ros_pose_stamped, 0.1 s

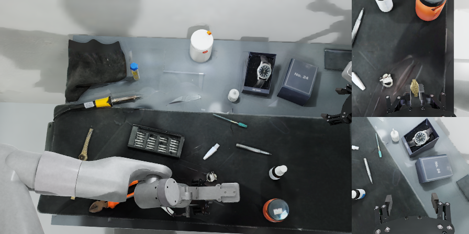R 460 -391 202, 29 50 -82, 86 -50 0, 71. L 231 -91 53, 6 -50 -86, -99 -10 -1, 14. Camera 142 -10 1208, 26 1 -97, 4 -100 0
right_pose: {position: {x: 0.4598, y: -0.3906, z: 0.2022}, orientation: {x: -0.826, y: -0.476, z: -0.263, w: 0.149}}
right_gripper: {position: 0.0706}
left_pose: {position: {x: 0.2314, y: -0.0908, z: 0.0525}, orientation: {x: 0.717, y: -0.647, z: 0.195, w: 0.172}}
left_gripper: {position: 0.0144}

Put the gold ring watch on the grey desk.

right_pose: {position: {x: 0.4600, y: -0.3907, z: 0.2023}, orientation: {x: -0.826, y: -0.476, z: -0.263, w: 0.150}}
left_pose: {position: {x: 0.2317, y: -0.0911, z: 0.0469}, orientation: {x: 0.727, y: -0.644, z: 0.180, w: 0.157}}
left_gripper: {position: 0.0274}
